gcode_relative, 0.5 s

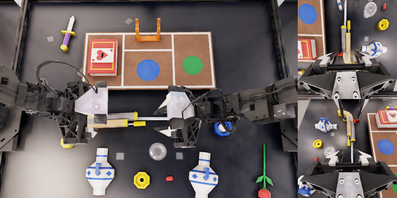R -12 -23 50, -2 74 -67, 100 2 -1, 36. L -5 145 59, 1 -34 -94, -100 -4 1, 60. Camera -131 -2 693, 27 1 -96, 0 -100 -1

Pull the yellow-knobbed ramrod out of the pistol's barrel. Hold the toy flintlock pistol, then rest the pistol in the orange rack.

T1 G91 G1 X-0.3 Y15.7 Z-12.2 A0.0 B0.0 C1.1 S35.4
T2 G91 G1 X0.6 Y-8.8 Z-23.0 A0.0 B0.0 C0.0 S60.0
